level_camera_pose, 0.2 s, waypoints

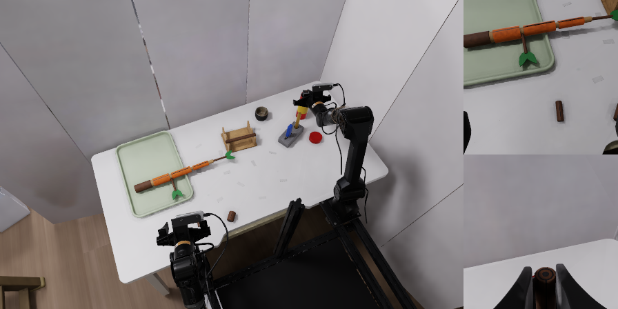R 327 1128 1031, -17 32 93, 98 1 18, 14. L -161 1045 391, -15 60 78, 98 -1 19, 100. Camera 1292, 0 85 53, 100 1 0
R582782508483532593598501518014 L460761348485560578598499519100

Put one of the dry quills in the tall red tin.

R582782509483531594598500518000
